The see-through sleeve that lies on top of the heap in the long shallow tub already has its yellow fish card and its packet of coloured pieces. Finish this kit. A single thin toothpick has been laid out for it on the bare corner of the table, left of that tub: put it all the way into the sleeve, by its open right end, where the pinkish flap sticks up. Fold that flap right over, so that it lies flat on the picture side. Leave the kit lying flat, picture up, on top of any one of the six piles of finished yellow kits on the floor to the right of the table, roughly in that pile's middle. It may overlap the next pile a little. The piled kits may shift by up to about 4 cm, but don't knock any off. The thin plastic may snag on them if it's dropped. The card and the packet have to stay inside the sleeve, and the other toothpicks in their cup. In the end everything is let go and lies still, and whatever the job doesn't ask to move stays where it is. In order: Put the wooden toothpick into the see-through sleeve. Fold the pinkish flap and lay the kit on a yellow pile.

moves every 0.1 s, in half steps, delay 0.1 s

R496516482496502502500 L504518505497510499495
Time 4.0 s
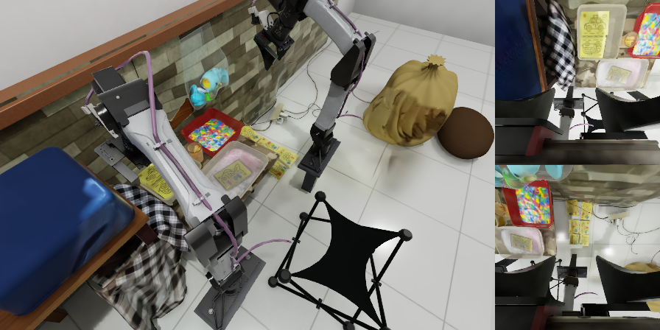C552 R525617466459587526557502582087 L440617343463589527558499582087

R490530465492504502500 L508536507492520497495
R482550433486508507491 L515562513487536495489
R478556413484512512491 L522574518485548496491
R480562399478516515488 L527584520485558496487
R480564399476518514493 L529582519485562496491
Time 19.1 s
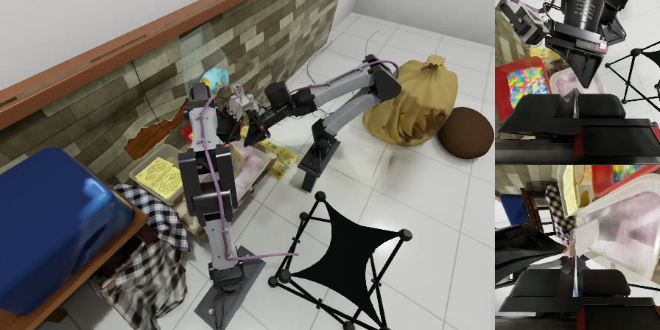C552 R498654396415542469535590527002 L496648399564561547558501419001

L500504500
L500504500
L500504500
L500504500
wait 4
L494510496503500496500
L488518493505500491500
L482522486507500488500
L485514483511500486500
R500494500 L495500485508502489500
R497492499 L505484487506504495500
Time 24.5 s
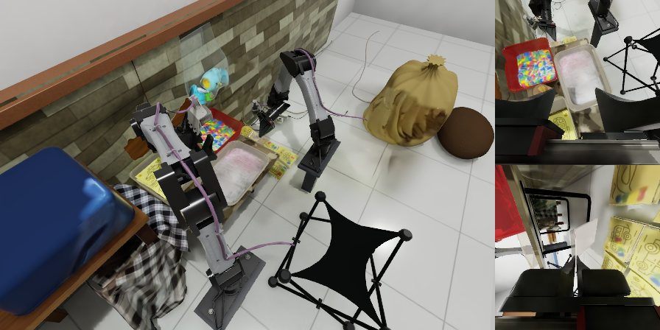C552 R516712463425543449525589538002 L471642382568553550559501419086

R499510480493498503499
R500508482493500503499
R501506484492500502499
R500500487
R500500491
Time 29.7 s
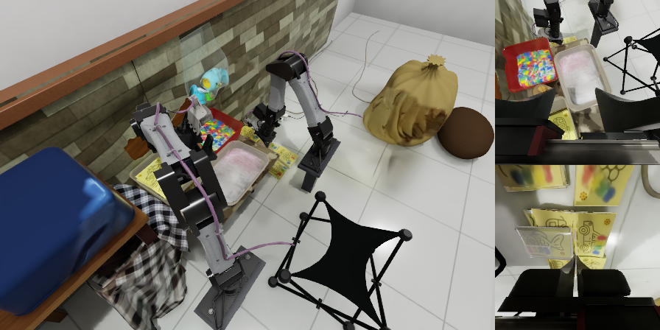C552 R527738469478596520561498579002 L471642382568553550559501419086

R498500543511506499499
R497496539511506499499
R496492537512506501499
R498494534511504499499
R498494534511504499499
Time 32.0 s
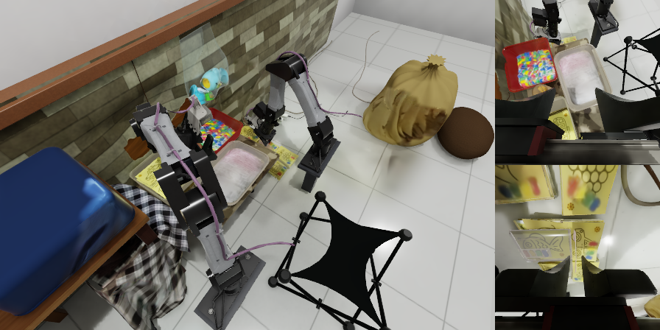C552 R527738475479594525563493578024 L471642382568553550559501419086

R473502462494500505500
R476508463492500506500
R478514464488500508500
R483514468490500507500
R484518472490500507500
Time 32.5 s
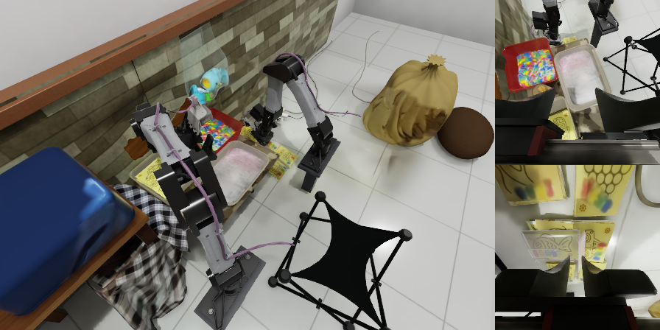C552 R523739470477595523563496578024 L471642382568553550559501419086

R482520476490500507500
R483520477490498507500
R481518478493498508500
R482518482495498507500
R485520483495498504500
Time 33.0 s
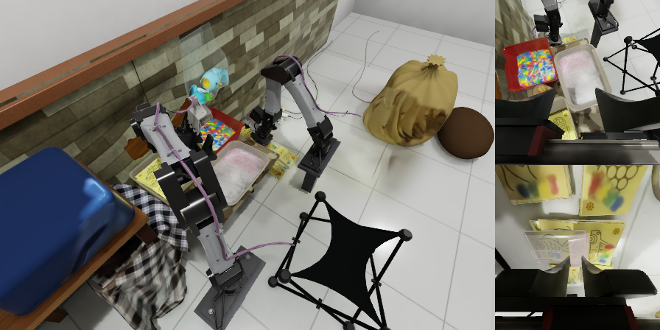C552 R522742469475595520563500578024 L471642382568553550559501419086

R488522484495498504500
R489518485495498503500
R493514486495498503500
R491514486495498503500
R493514486495498503500
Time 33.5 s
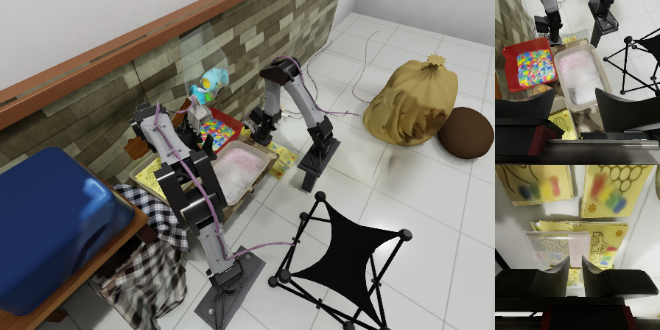C552 R521743469475595520563500578025 L471642382568553550559501419086

R491514486495498503500
R492514484495498503500
R491514486495498503500
R490514485495498503500
R493514486495498503500
R491514486495498503500
R492514484495498503500
R491514486495498503500
R493514486495498503500
R497500493495498503500
R500486500495498503500
R497464499495498503500
R497442499495498504500
R489404510502496508500
R489380514504496509500
R494378516504496509535
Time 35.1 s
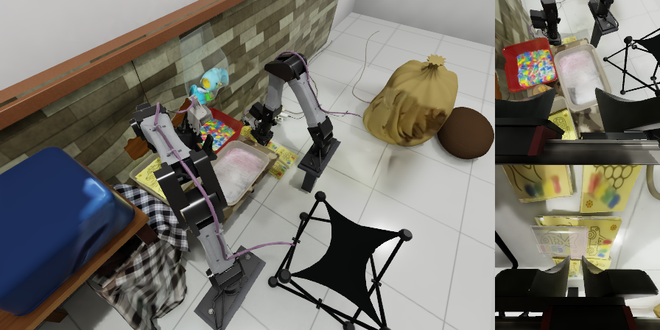C552 R522731469477596517564502577025 L471642382568553550559501419086

R499384516503496507535
R503412510501494506540
R494430512503494507528
R487456511504494509519
R485472510503494507500
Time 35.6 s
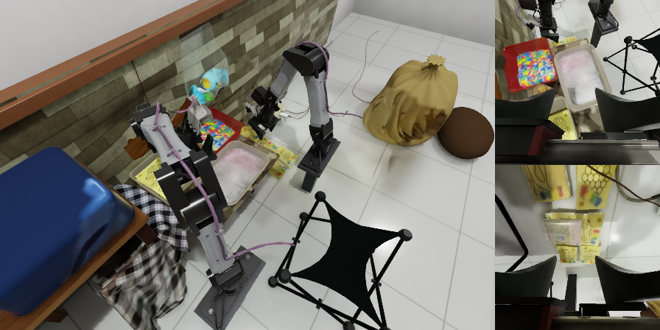C552 R524715471476596517564502577086 L471642382568553550559501419086

R486480507503496507500
R487482506503496507500
R487484506503496507500
R487484506503496507500
R489486505503496505500
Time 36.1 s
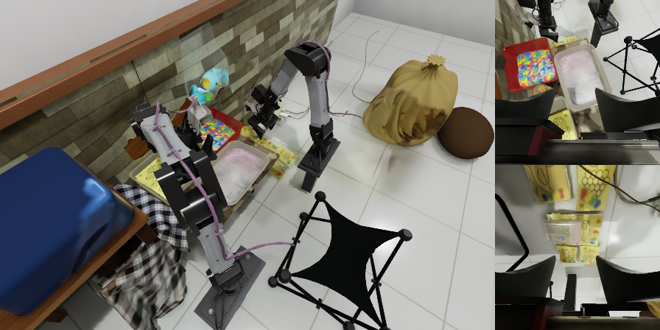C552 R524714471475595517563502578086 L471642382568553550559501419086

R493490503
R495496503
hold
hold
hold
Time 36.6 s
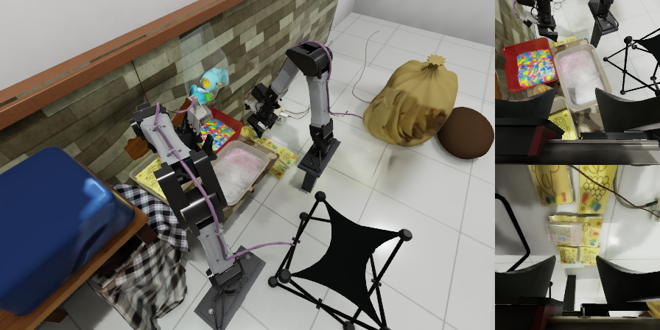C552 R522713472473595518562503579086 L471642382568553550559501419086

hold
hold
hold
hold
hold
hold
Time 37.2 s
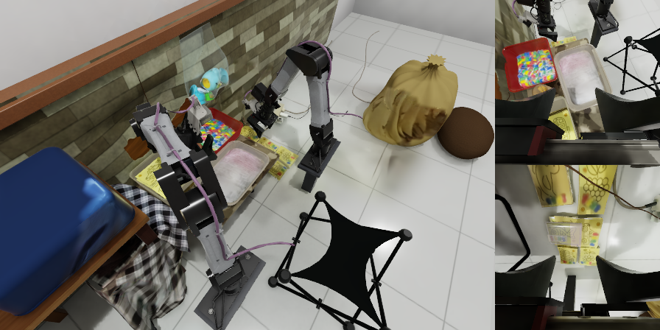C552 R522713472473595518562503579086 L471642382568553550559501419086

hold
hold
hold
hold
hold
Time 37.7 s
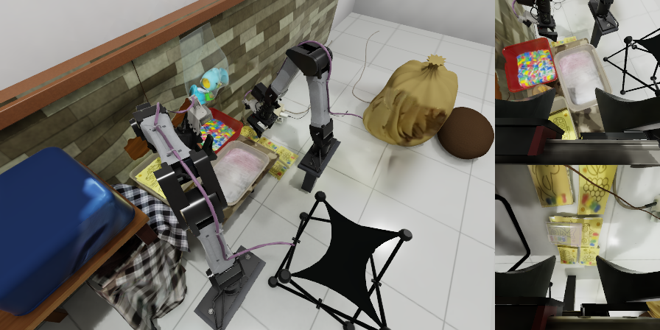C552 R522713472473595518562503579086 L471642382568553550559501419086

hold
hold
hold
hold
hold
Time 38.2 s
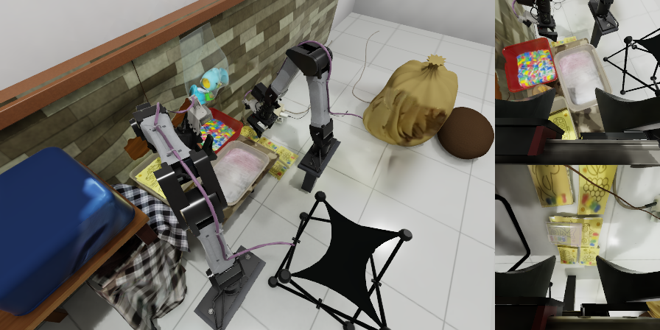C552 R522713472473595518562503579086 L471642382568553550559501419086

done
